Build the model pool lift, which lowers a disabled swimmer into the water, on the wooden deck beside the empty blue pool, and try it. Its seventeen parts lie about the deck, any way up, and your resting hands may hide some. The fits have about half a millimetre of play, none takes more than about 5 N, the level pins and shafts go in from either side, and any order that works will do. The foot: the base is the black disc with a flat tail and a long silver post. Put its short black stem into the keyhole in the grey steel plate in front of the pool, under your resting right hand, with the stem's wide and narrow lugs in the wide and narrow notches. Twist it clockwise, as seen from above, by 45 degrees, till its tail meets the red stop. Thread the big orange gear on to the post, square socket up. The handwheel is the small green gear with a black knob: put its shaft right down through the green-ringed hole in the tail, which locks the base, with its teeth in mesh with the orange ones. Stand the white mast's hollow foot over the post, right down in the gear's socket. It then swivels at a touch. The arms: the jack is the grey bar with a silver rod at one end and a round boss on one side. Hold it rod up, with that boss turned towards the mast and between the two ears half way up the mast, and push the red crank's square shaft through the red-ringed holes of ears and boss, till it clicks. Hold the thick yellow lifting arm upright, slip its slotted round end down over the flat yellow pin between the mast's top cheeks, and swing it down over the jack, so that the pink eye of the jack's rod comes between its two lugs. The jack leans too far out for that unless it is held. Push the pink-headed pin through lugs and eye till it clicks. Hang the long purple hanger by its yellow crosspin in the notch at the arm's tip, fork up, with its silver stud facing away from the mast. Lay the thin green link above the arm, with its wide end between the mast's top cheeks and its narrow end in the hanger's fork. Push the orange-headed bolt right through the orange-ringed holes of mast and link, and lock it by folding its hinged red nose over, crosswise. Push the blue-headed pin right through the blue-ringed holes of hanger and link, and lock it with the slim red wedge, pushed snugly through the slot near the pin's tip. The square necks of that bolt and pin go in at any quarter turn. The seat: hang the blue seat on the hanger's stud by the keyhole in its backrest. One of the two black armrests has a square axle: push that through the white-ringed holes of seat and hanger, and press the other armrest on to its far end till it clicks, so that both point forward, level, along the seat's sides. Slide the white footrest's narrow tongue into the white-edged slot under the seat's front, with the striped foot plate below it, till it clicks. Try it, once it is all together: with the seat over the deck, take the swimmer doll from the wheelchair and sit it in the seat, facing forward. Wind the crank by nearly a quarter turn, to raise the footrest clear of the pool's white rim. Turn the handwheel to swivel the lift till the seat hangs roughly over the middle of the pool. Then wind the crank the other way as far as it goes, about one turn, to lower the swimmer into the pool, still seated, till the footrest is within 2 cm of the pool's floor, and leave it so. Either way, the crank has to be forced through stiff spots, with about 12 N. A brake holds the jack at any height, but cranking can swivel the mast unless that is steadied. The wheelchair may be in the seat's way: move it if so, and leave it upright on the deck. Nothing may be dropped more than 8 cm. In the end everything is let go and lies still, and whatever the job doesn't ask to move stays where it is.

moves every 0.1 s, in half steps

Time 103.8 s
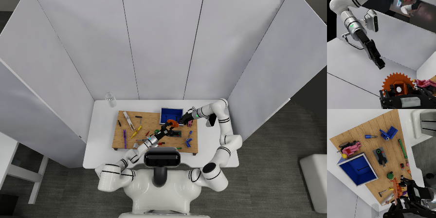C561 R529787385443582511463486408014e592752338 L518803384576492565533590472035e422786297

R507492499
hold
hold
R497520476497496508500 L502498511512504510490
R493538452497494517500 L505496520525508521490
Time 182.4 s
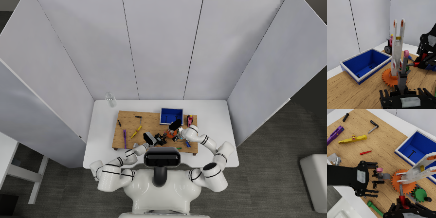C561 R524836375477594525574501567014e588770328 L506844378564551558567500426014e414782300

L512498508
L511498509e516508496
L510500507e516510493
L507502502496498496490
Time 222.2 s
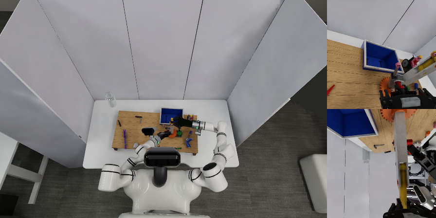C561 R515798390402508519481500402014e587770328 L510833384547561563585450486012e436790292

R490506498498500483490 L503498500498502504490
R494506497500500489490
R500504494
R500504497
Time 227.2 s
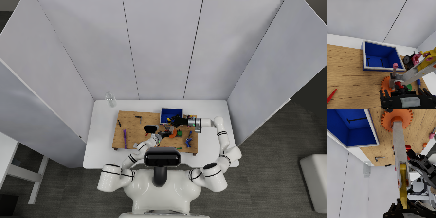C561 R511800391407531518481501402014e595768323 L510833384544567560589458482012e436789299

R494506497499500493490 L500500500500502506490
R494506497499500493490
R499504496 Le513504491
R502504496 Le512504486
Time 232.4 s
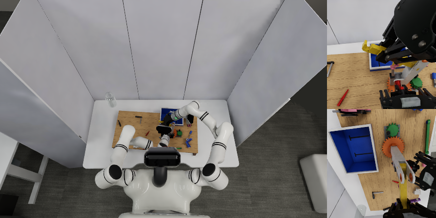C561 R501811391449586508487501401014e581743348 L512833382515576563599493485012e451755344

R493508496499498487490
R493508498499500487490
R493510498498498486490
R492508497498498486490
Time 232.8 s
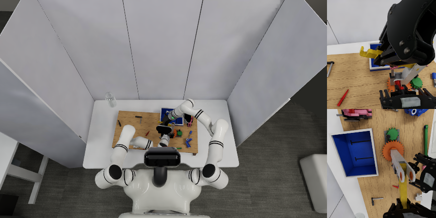C561 R500813391458590506488501401014e574740350 L512833383515576563599493485012e451755344

R493508498498500486490
R493510498498498486490
R494508497499498487490
R494508497499500487490 Le504490504
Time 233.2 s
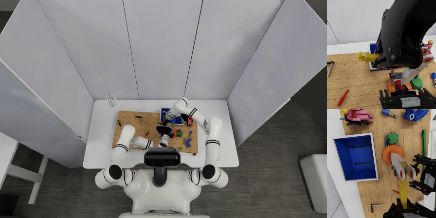C561 R500815391467594505488501401014e567738352 L512833383515576563599493485012e452755344

R494508500499500487490 Le504490504
R494508497498498489490
R494506497499498490490
R496506498500500492490
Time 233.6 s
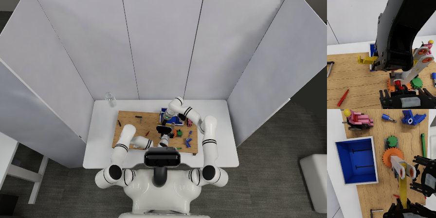C561 R499816391475597505488502401014e560736353 L512833383515576563599493485012e452754345

R496506498499500493490
R497504497
hold
hold
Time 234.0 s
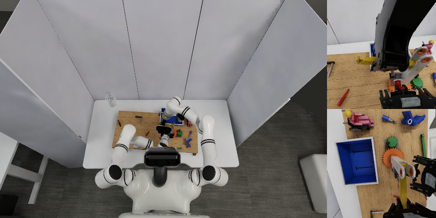C561 R499817391477597504488502401014e557735353 L512834383515576563599493485012e451753345

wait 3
R500500503500508500490 L499498501500510500490
R500500508500518500490 L494496505500518500490
R501500516500522500490 L493496510501524499490
R502500517500524500490 L494496511501526499490
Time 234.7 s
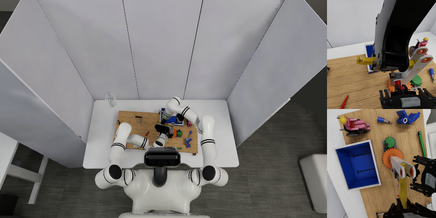C561 R499817394478597507475502403013e557735353 L511834383523576560596493472012e445751346

R502500517500526500490 L494496511500526500490
R504500516500526500490 L494496511500526500490e439500496
R501500510499516501490 L497496508501516499490e454514491
R501500507499512501490 L498498507500512497490
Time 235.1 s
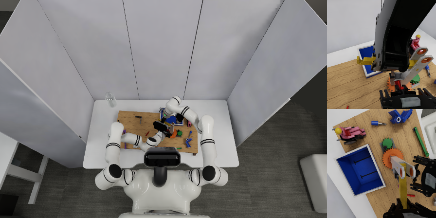C561 R500817397480597511460502408013e556735353 L510833385532576556590493457012e435750346

R503500509500514500490 L497498508501516499490
R503500509500516500490 L497496508501516499490
R501500507500516500490 L497496508500516500490e468502492
R503502509499514501490 L497498508500516500490e469506490
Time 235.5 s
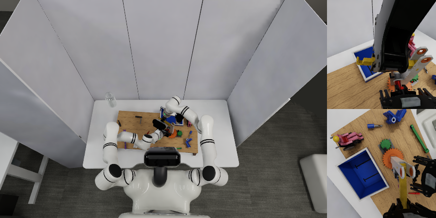C561 R501817399481597513450502414013e556735353 L510833386539577551584494446012e430749346

R501502507499512501490 L498498507500512497490
R500500503499508501490 L498498504
L498498504
L500498503
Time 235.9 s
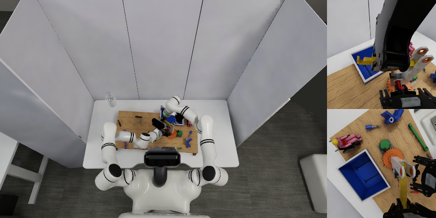C561 R502817400482597514446501416013e555735353 L510833386542576550582492443012e427749345

hold
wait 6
L499498501500500500514
L500498500500500500508
L500498500500498500506
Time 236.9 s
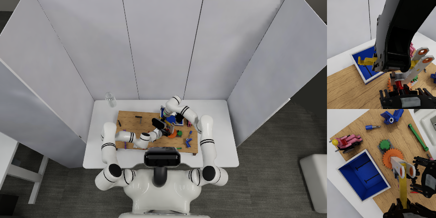C561 R502817400482597514446501416014e555735353 L509833387541576550582493443021e427749345

L500498497
L502498496e495512494
Le495512494
L497504497
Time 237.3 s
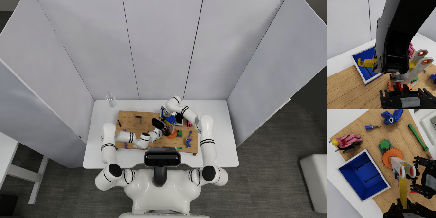C561 R502817400482597513446501416014e555735353 L510832387541576550582493443020e426750344

L499504496
L499502496
L489484485
L478466477500502500500
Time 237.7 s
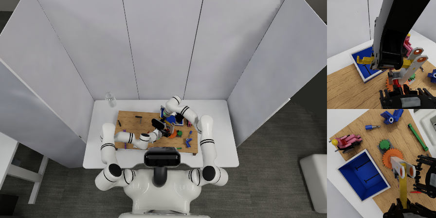C561 R502817400481597514446501416013e555735353 L509830384542576549581492442020e424749344

L471474475501510499500
L467490473501518499500e440494477
L470508473501526499505e436500469
L474518478500528494505
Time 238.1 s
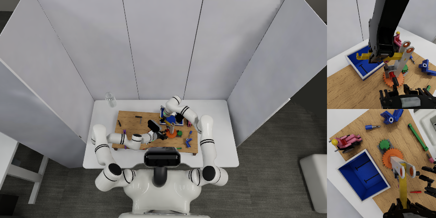C561 R502817400481597513446501416013e555735353 L504829378551575543571492430023e414747340

L473528476502530493500
L471528478504532493500
L473528474506534492500
L474526475506534492500
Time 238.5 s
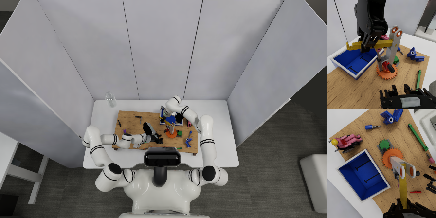C561 R502817400481597513446501416013e555735353 L499835372564571531551491414025e406744336

L476528471506536492500
L477526472507536490500
L477526469506536489500
L479526468506536489500e509522497
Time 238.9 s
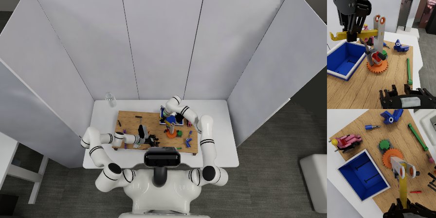C561 R502817400481597513446501416013e555735353 L494841367574565516527494404025e405745335

L491514478503522492500
L494514479503518492500
L489516480506520492500
L485520478504520493500
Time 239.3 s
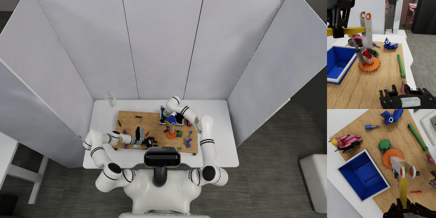C561 R502817400481597513446501416013e555735353 L491844363580560507512496401025e407750334

L496510484503512494500
L496508487502510496500
L495506491503510494500
L493508490503510494500
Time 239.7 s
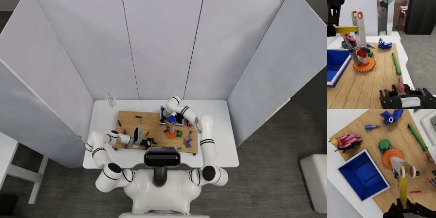C561 R502817400481597513446501416013e555735353 L490846361582557502504498400025e409754334

L496508487502510496500
L496508490502510496500
L496508490503510494500
L496508490502508496500
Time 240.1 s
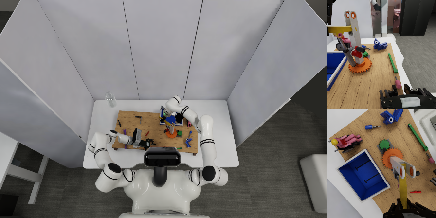C561 R502817400481597513446501416013e555735353 L489847359584555497497499400025e411757333

L499504493
hold
hold
hold
L511512498503498500500
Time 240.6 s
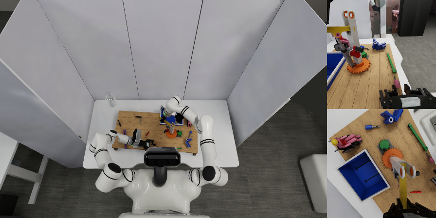C561 R502817400481597513446501416013e555735353 L489848359584554497496500400025e412759333

L523520495
L526516495
L520512501
L515510505
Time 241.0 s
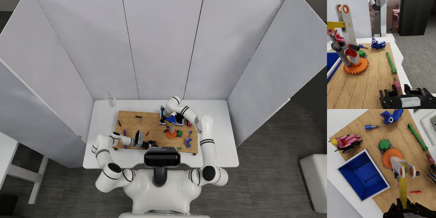C561 R502817400481597513446501416013e555735353 L493851358584554497497500400025e414762332

L517508503
L513506505
L511504503
L510504505
